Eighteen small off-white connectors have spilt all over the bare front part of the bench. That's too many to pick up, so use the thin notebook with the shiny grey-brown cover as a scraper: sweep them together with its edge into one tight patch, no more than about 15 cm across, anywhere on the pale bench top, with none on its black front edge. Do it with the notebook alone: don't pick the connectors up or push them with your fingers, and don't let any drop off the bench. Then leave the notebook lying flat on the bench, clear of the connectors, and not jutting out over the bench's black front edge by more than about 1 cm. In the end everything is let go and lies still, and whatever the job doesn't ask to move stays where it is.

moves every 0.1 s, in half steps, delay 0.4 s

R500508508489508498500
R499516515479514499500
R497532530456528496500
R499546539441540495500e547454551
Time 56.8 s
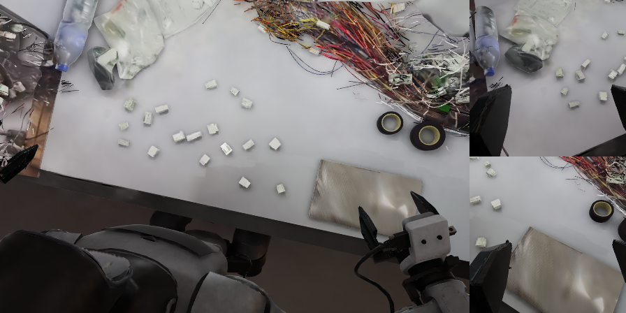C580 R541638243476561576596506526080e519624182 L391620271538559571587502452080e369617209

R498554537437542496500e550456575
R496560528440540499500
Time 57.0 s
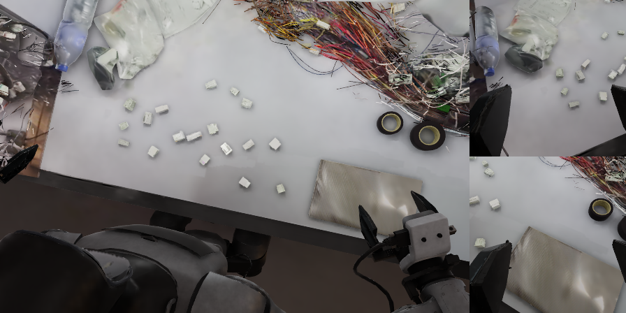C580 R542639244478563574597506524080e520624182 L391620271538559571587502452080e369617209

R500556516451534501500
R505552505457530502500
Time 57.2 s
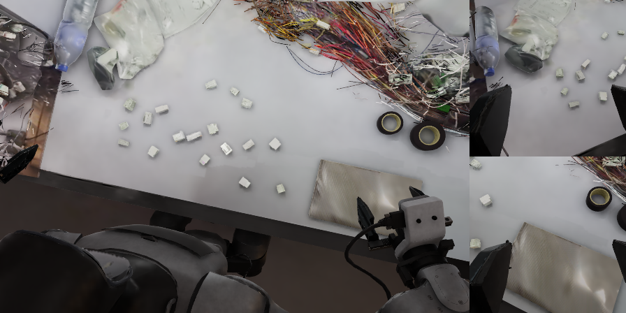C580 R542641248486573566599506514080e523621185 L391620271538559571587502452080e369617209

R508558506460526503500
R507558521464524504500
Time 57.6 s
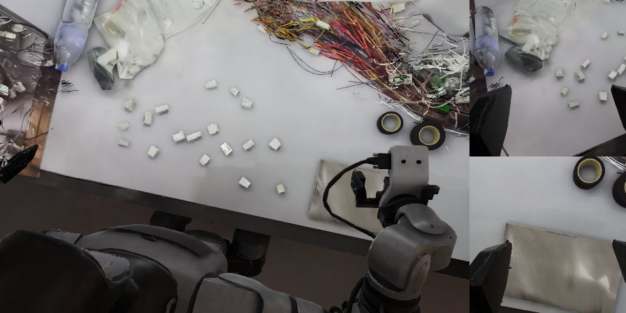C580 R543649256501590543600502492080e530614200 L391620271538559571587502452080e369617209

R539598509479512497500
R533590503487508495500
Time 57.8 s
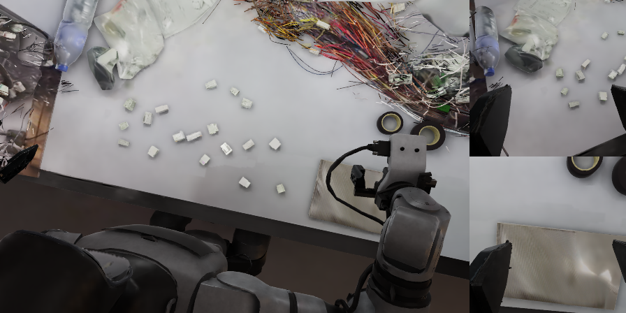C580 R544653258504594534599501485080e531611205 L391620271538559571587502452080e369617209

R522564499493504496500
R515540503e498508509
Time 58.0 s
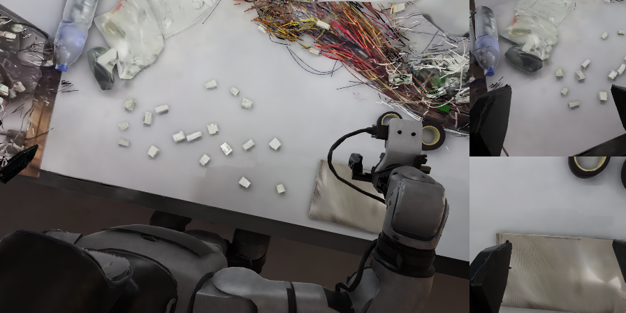C580 R545660261503597526598502480080e531612212 L391620271538559571587502452080e369617209

R508522506e499500504
R502516508
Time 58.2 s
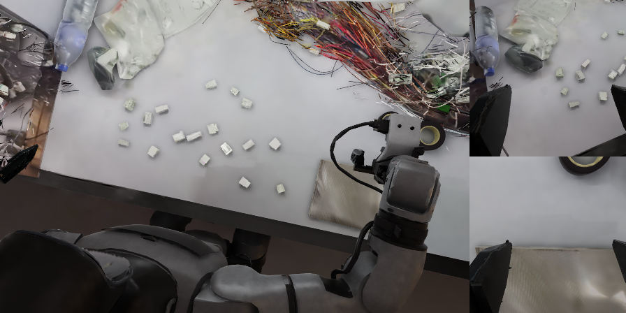C580 R547669262504598519597501476080e530614217 L391620271538559571587502452080e369617209

R502512510
R500514508
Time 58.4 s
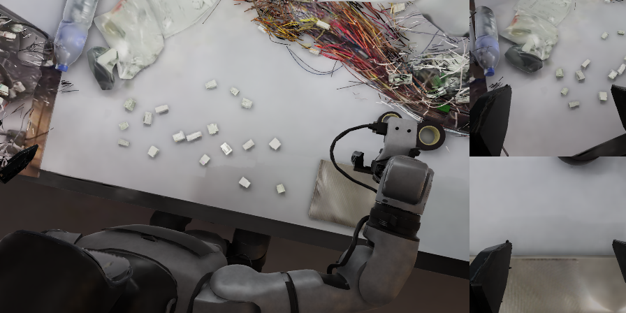C580 R549675261505598517597499475080e530617218 L391620271538559571587502452080e369617209

R502506508
R502502508
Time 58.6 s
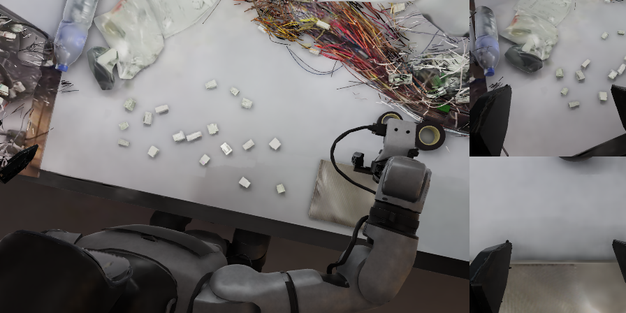C580 R550677261506599516597498475080e530617218 L391620271538559571587502452080e369617209

R499502504
R497502505
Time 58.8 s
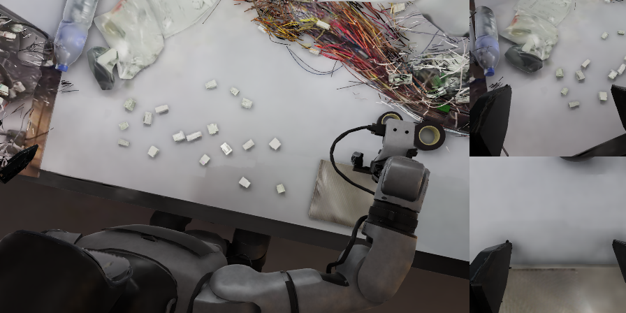C580 R550679261506598517597499475080e530617218 L391620271538559571587502452080e369617209

R497502505
R497502503
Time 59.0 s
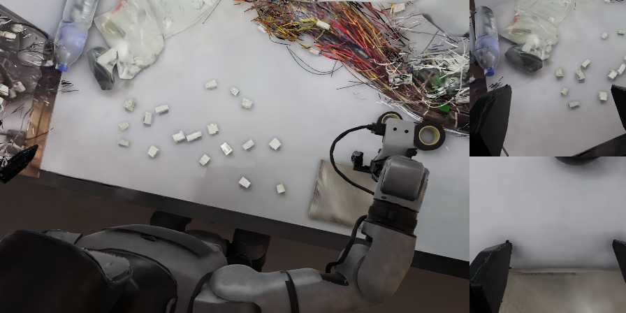C580 R550679262506598517597499475080e529618219 L391620271538559571587502452080e369617209

R497502503
R497502503
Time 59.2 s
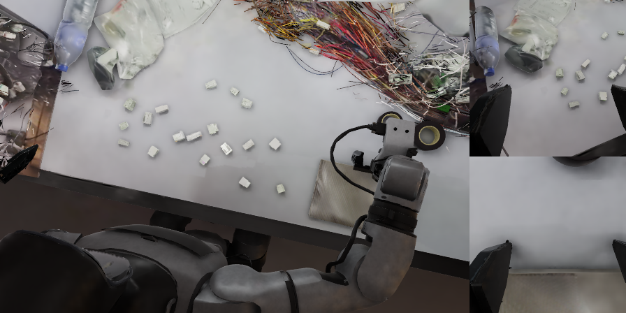C580 R550679262506598517597498475080e529618219 L391620271538559571587502452080e369617209

R496502493
R494500485
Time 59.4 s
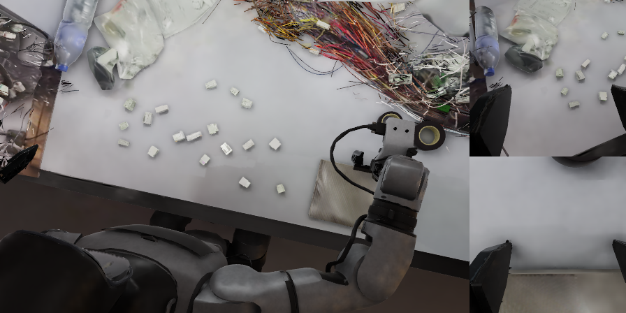C580 R550679262506598517597498475080e529618219 L391620271538559571587502452080e369617209

R493500477
R491498471
R490498467498502500500
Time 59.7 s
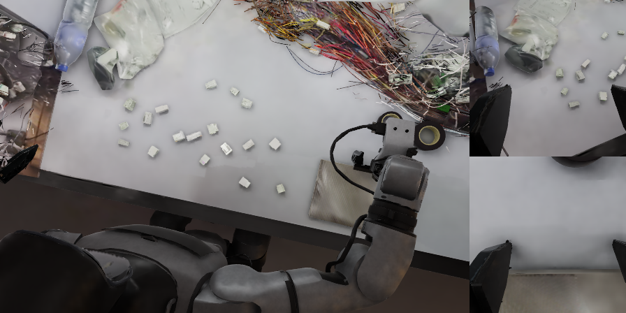C580 R550679262506598518597498475080e530618218 L391620271538559571587502452080e369617209

R492500465498504500500
R494498464500506500500
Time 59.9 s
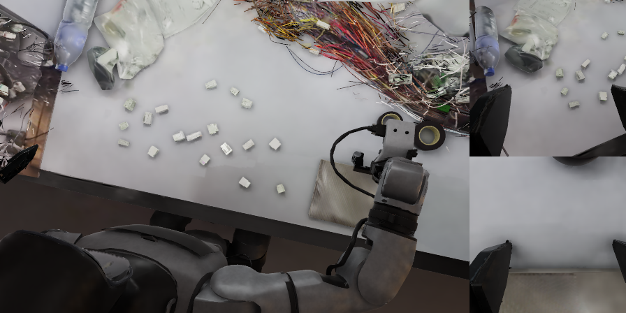C580 R550679261507598519597498475080e530618217 L391620271538559571587502452080e369617209

R495498462498508500500
R497498460498510500500
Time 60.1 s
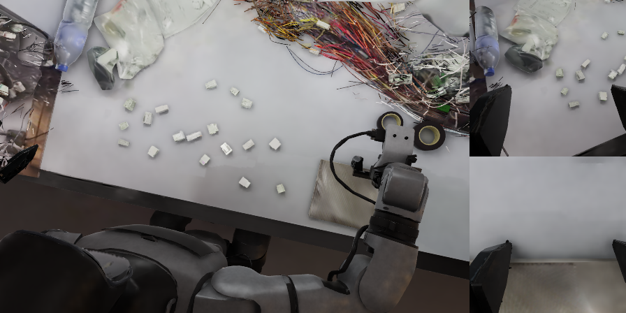C580 R550679259507598519597498475080e530617214 L391620271538559571587502452080e369617209

R497498460498510500500
R496498458498510500500
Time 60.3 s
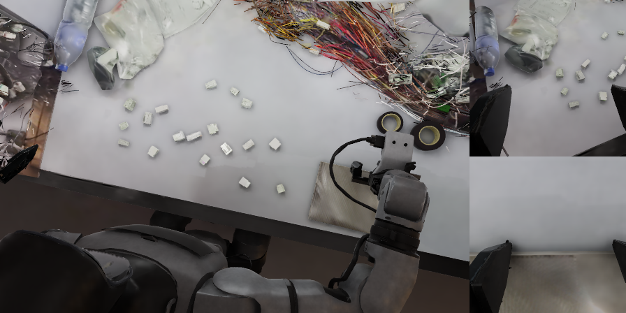C580 R549679256507598519596498474080e530617211 L391620271538559571587502452080e369617209

R495498460498510500500
R495498460498510500500
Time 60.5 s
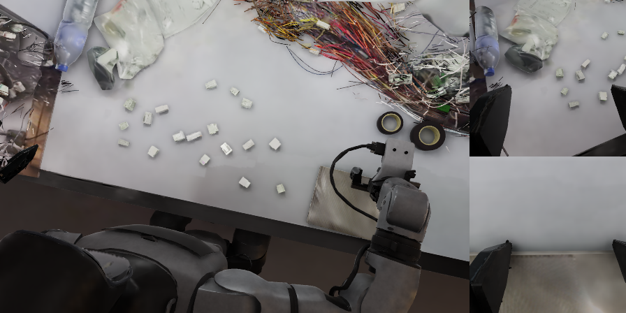C580 R549679252508598519596498471080e530617208 L391620271538559571587502452080e369617209

R493498461498508500500
R494496475
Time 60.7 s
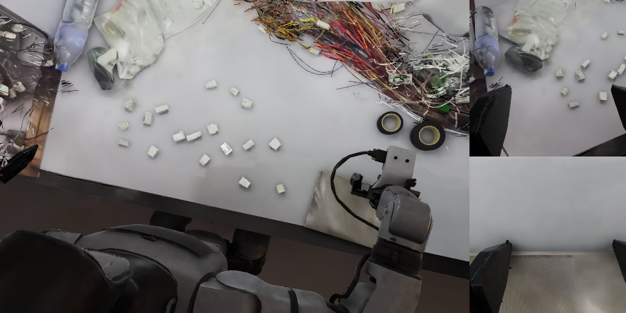C580 R549679249508598519595498468080e530616204 L391620271538559571587502452080e369617209

R494496481500504502500
R496496481500506502500
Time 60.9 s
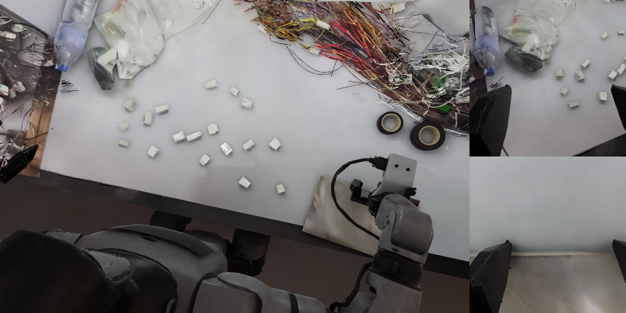C580 R549679245509598518594498465080e530616201 L391620271538559571587502452080e369617209

R496496481
R495496487
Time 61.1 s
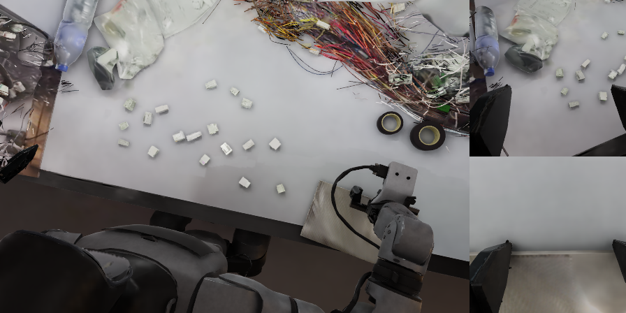C580 R549679242509598517593498462080e529615198 L391620271538559571587502452080e369617209

R496496491502502500500
R498498492502504500500
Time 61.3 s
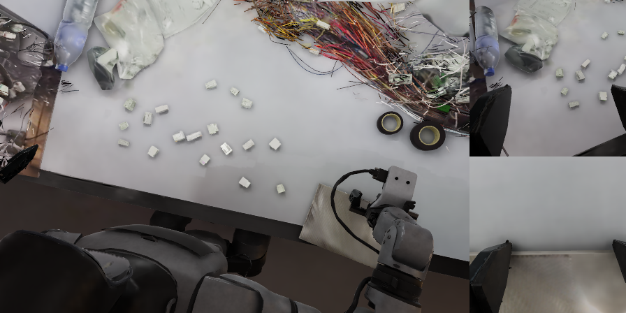C580 R549679239509598517592498461080e529615196 L391620271538559571587502452080e369617209

R498498492
R498498490500504500500
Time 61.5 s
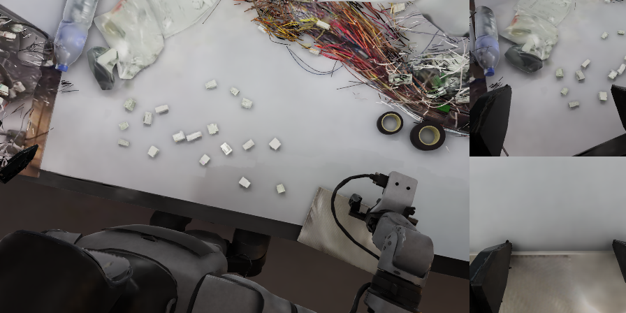C580 R548679237509598516591498460080e529615195 L391620271538559571587502452080e369617209

R497498486
R496498491
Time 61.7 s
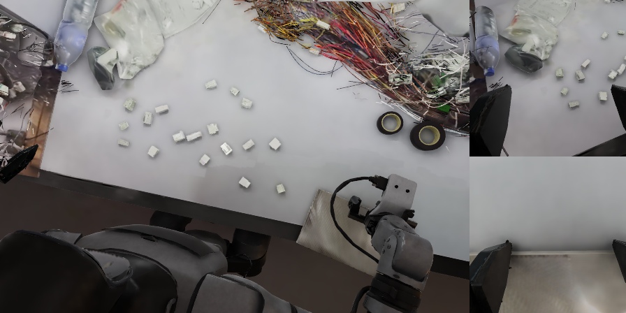C580 R548679236509598516591498459080e528615194 L391620271538559571587502452080e369617209

R497498497
hold
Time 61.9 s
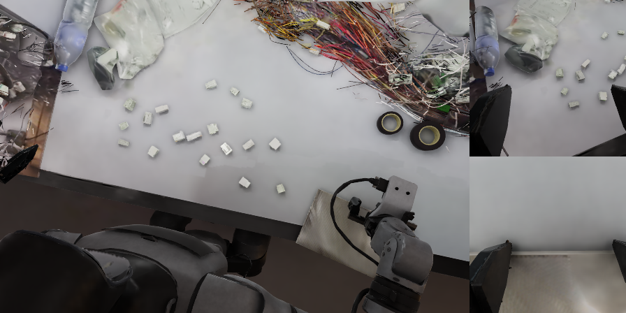C580 R548679236510598517591498458080e528615193 L391620271538559571587502452080e369617209

hold
hold
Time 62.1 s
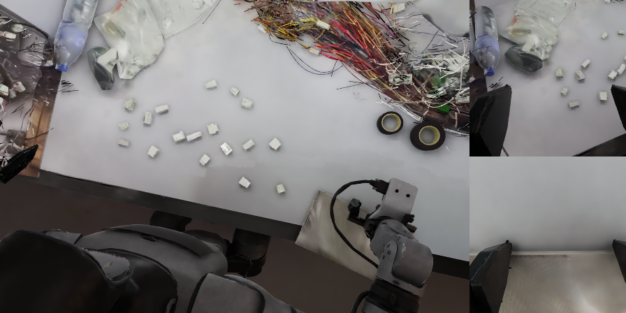C580 R548679235510598516590498457080e528615192 L391620271538559571587502452080e369617209

R500500500
hold
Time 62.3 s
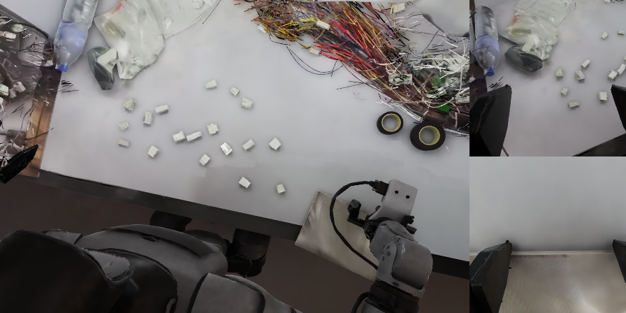C580 R548679234510598516590498457080e527615191 L391620271538559571587502452080e369617209

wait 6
R504480507501498496500
R505460513503494493500
R508440508505486485494
R509432502507478478494
R508442473514464462491
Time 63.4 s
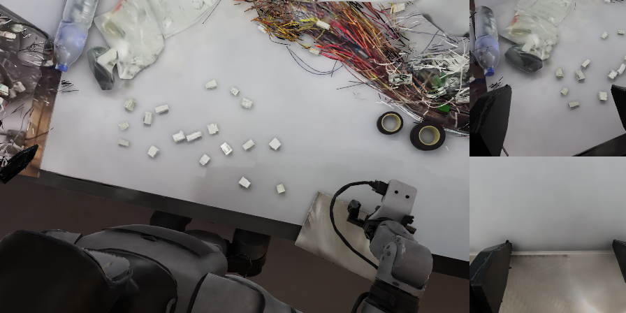C580 R548679234510598516590498457080e528614192 L391620271538559571587502452080e369617209

R512450452519450448494
R519452440524438435492
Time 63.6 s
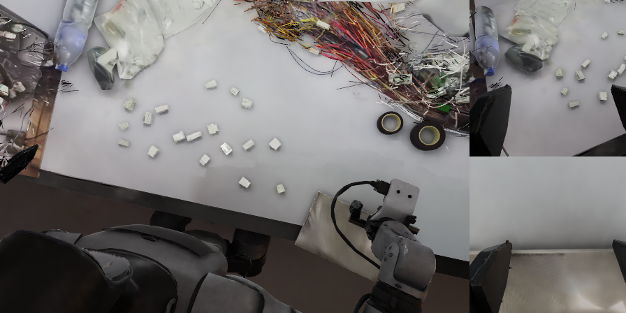C580 R549675234512598516591496459079e528613191 L391620271538559571587502452080e369617209

R522446452527430428494
R516450453525430429492
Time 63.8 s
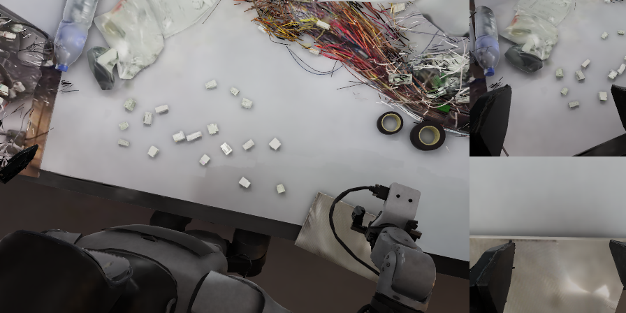C580 R548671232516597517593491465073e526610187 L391620271538559571587502452080e369617209

R506460454520430434494
R500470447513434440492
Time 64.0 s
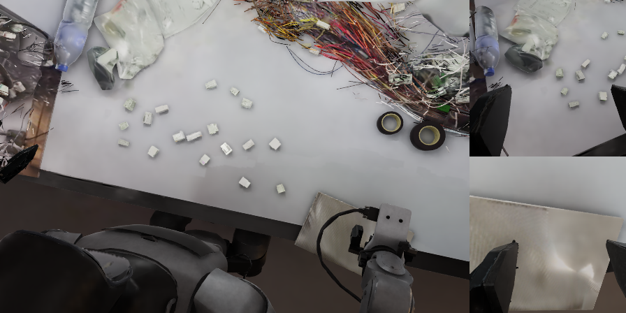C580 R548669223526594523595479476068e519607176 L391620271538559571587502452080e369617209

R497478433510438444495
R490486428509442449493
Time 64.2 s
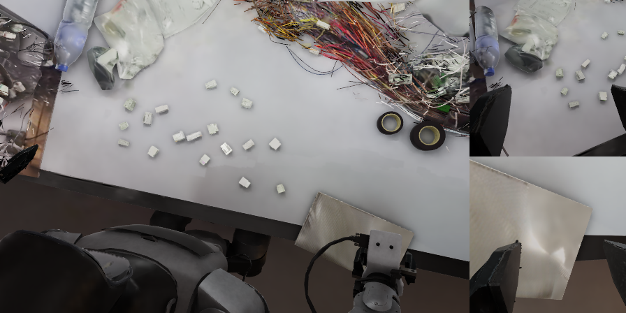C580 R550665217540585535591461490063e509604167 L391620271538559571587502452080e369617209

R483490428509446451495
R472502431506452455493
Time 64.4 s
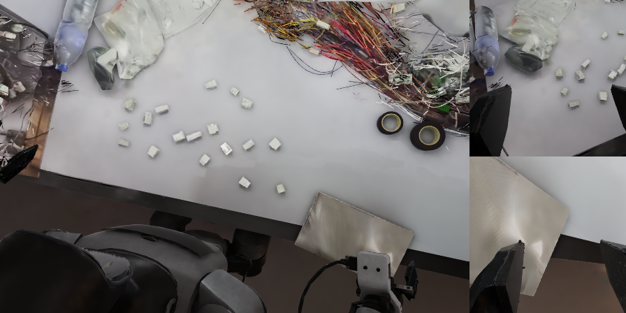C580 R551661212549572549582443503058e500603162 L391620271538559571587502452080e369617209

R466510432507458457495
R448534444504464464494
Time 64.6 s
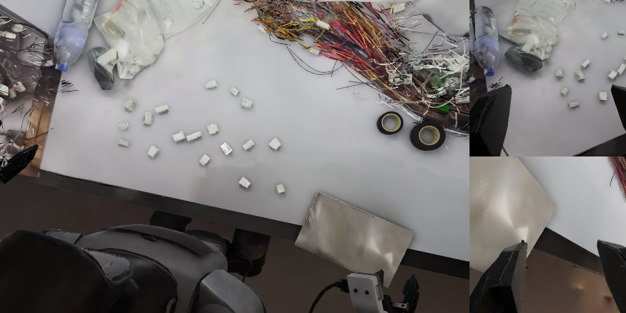C580 R552659207551561560569429514054e495606161 L391620271538559571587502452080e369617209

R436552453503470470500
R425568468501474477500
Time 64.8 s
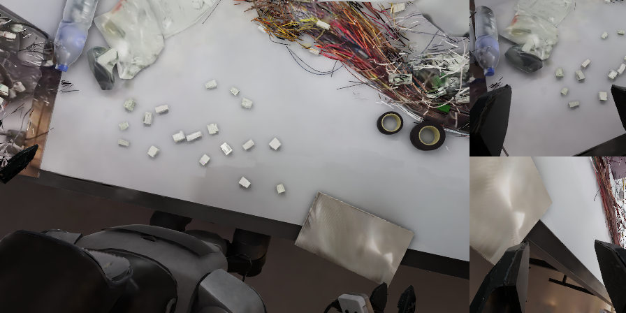C580 R551659202549551570553418522050e494611161 L391620271538559571587502452080e369617209

R422576481499478480500
R429568488496482484500
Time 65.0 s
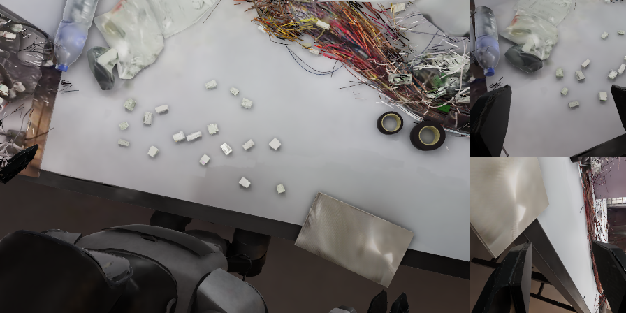C580 R548660198546541579537411524046e496616162 L391620271538559571587502452080e369617209

R444554490497486488500
R467528489497492495500
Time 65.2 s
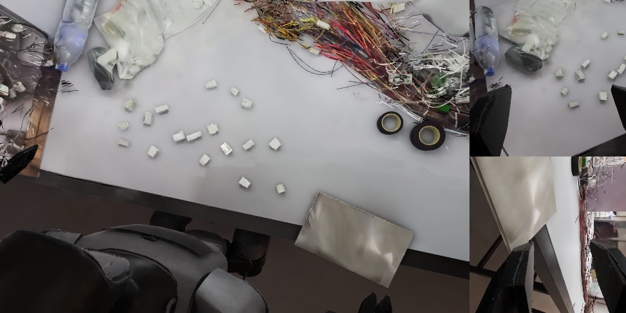C580 R543665196543534584526407525043e496621164 L391620271538559571587502452080e369617209

R480514486
R489502486
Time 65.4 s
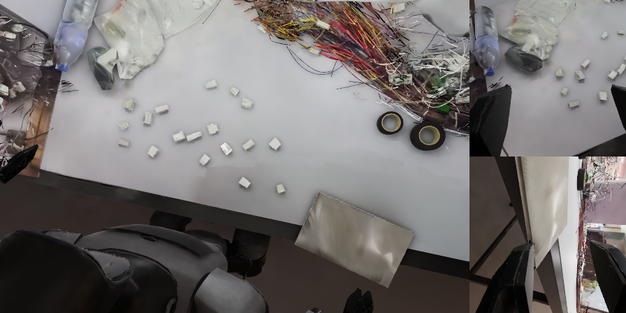C580 R537672195539531587519405525043e495625165 L391620271538559571587502452080e369617209

R491502488
R491500490
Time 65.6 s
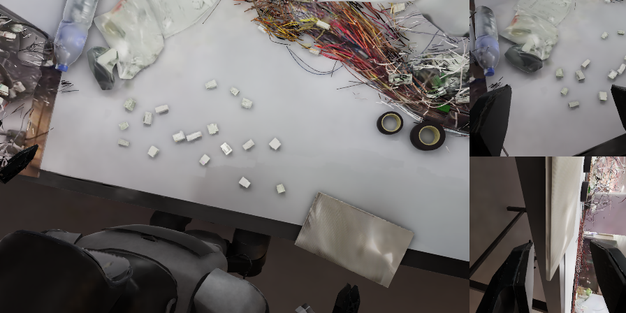C580 R533676196536529589514404526043e495627166 L391620271538559571587502452080e369617209

R493500487
R493500489
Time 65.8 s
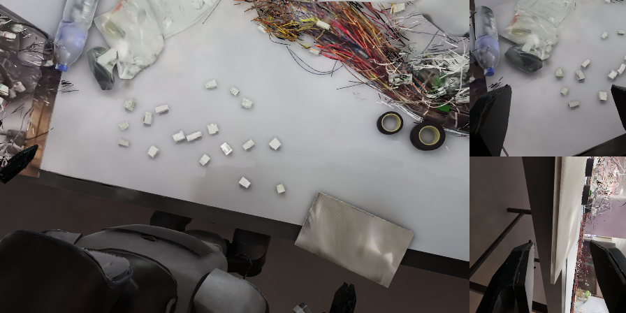C580 R532677196536529589513404526043e495628167 L391620271538559571587502452080e369617209

R496500493
R499500496
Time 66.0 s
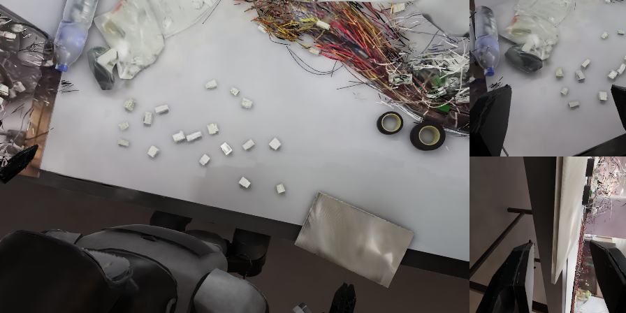C580 R532677195536529589513404526043e495628167 L391620271538559571587502452080e369617209

hold
hold
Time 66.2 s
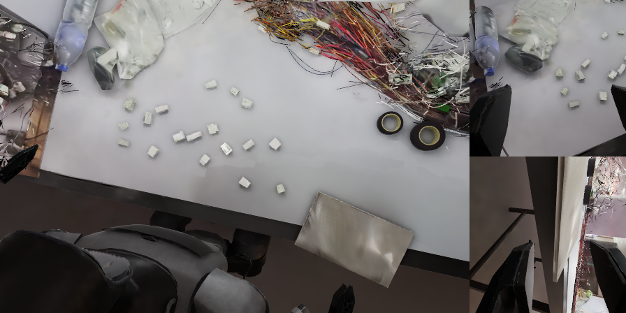C580 R531677195536530589514405527043e494627167 L391620271538559571587502452080e369617209

hold
R506502517504498499495
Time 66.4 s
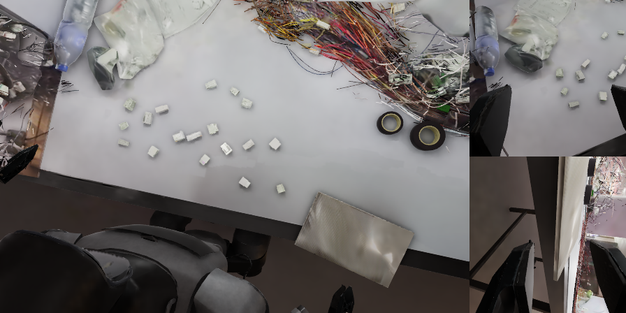C580 R531677194536530588514405527043e494627166 L391620271538559571587502452080e369617209

R512504536508496498495
R519508557514494497494
R523508564515492494500
R520510561513494495500
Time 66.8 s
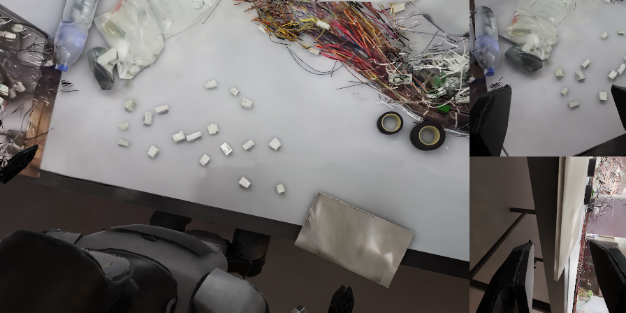C580 R531677194536530588514405527042e495627167 L391620271538559571587502452080e369617209

R519508555512494497500
R512498536508496498487
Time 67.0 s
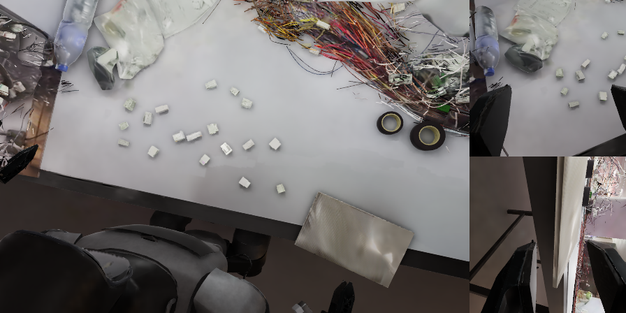C580 R532678198535527590513404524038e496629168 L391620271538559571587502452080e369617209

R506486517504498499487
R502478508502500500482
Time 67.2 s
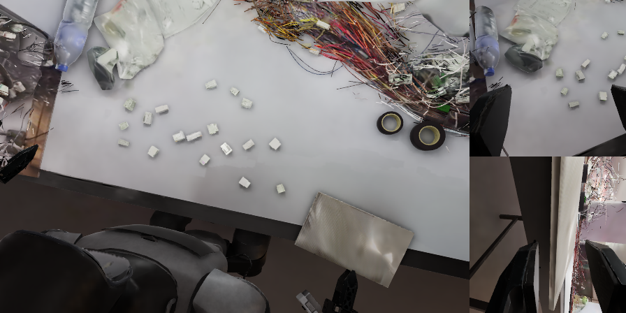C580 R534679204533523592511403520036e498631170 L391620271538559571587502452080e369617209

R503472512504500499488
R505468513504500499482
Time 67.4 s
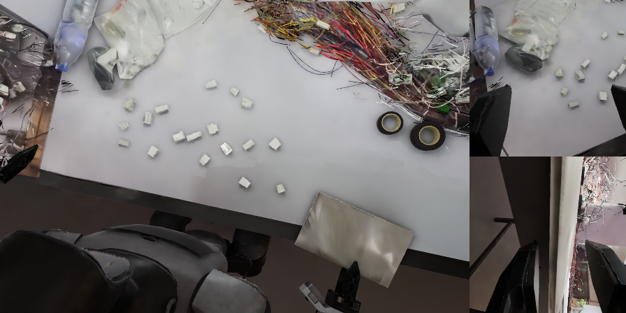C580 R535679208532520593510402517032e499633172 L391620271538559571587502452080e369617209

R505466513504500499487
R505458513496498501493
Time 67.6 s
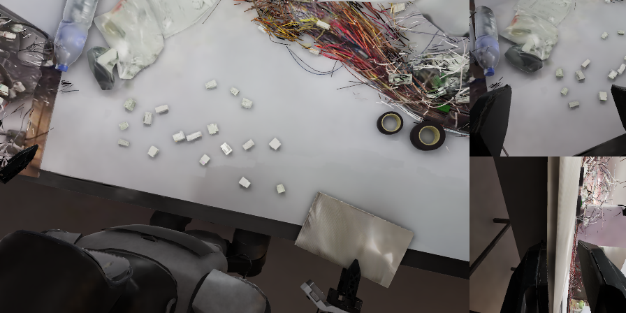C580 R535678208532520593510402518021e499632171 L391620271538559571587502452080e369617209

R503448514491498504495
R506424519483480506495
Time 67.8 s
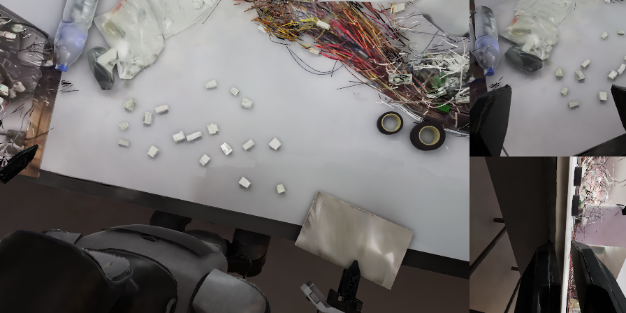C580 R536676208532519593510402517010e498631170 L391620271538559571587502452080e369617209

R513406528481464506495
R507414539475440506495
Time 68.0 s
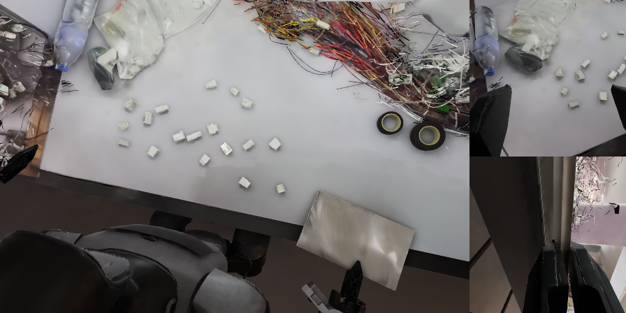C580 R536673209532519593510402517006e496629168 L391620271538559571587502452080e369617209

R500430543473428506495
R480450548472420504495
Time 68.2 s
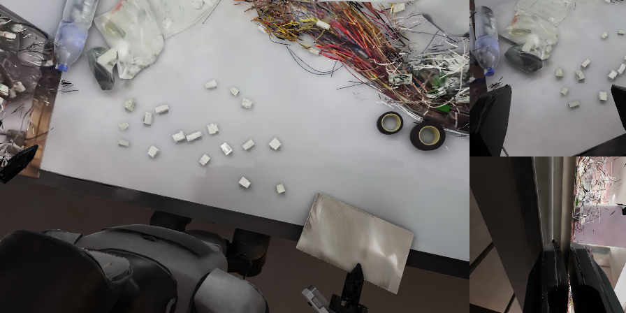C580 R536670208530527591512404524006e496624166 L391620271538559571587502452080e369617209

R467468543469420501495
R443486548477424497495
